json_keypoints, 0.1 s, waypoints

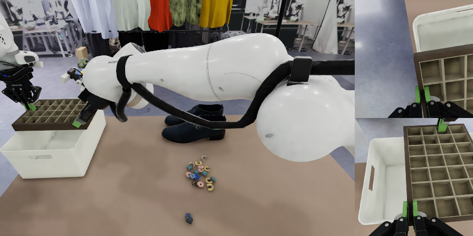R 467 347 172, -2 71 -71, 100 3 0, 10. L 565 572 170, 0 0 -100, 3 -100 0, 10. Camera -95 4 577, 82 0 -57, 0 -100 0
{"right": {"points": [468.9, 262.1, 256.8, 451.5, 346.5, 172.0, 481.8, 347.4, 172.0]}, "left": {"points": [565.5, 572.5, 289.9, 565.8, 557.0, 169.9, 565.0, 587.4, 169.8]}}

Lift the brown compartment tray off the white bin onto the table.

{"right": {"points": [455.7, 245.1, 289.3, 442.8, 328.8, 203.7, 462.8, 329.5, 203.7]}, "left": {"points": [552.1, 555.9, 322.1, 552.3, 545.6, 202.2, 551.7, 565.6, 202.1]}}
